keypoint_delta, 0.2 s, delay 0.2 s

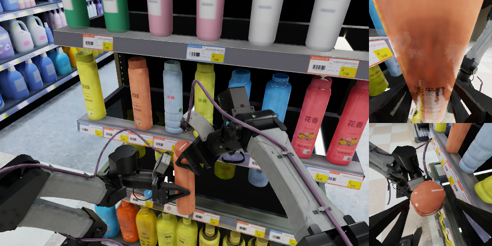R 12 440 531, -65 64 41, 52 -1 85, 82. L 6 549 527, 99 2 -12, -12 -5 -99, 59. Camera 765, 0 55 84, 100 0 0

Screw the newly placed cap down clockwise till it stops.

R500499499498501498504500505 L500500500505502540495499460
